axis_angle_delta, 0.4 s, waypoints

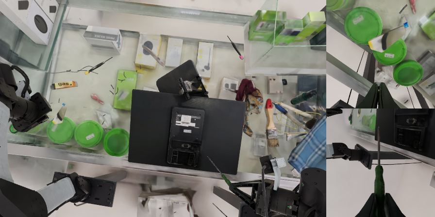R 97 -131 186, 9 86 -51, 20 -51 -83, 11. L 204 444 114, 0 0 -100, 73 -69 0, 4. Camera 138 66 835, 20 3 -98, 16 -99 0

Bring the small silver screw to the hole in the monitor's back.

right position: 0.0 -0.1 0.0; rotation: 0.49 -0.48 -0.73 0.6; gripper: 0.0
left position: 1.6 -9.9 3.0; rotation: -0.02 0.05 -1.00 43.5; gripper: 0.0
